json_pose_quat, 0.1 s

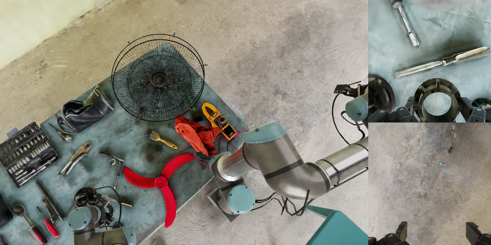R 42 -919 307, 25 -25 -93, 89 45 12, 88. L 352 239 48, 0 0 -100, -97 -26 0, 70. Camera 173 -110 1289, 22 -18 -96, -64 -77 0
{"right": {"position": [0.042, -0.919, 0.307], "rotation": [0.177, 0.524, 0.832, -0.040], "gripper": 0.088}, "left": {"position": [0.352, 0.239, 0.048], "rotation": [0.002, -0.793, 0.610, -0.001], "gripper": 0.070}}

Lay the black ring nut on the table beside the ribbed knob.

{"left": {"position": [0.351, 0.240, 0.042], "rotation": [0.002, -0.792, 0.611, 0.000], "gripper": 0.030}}
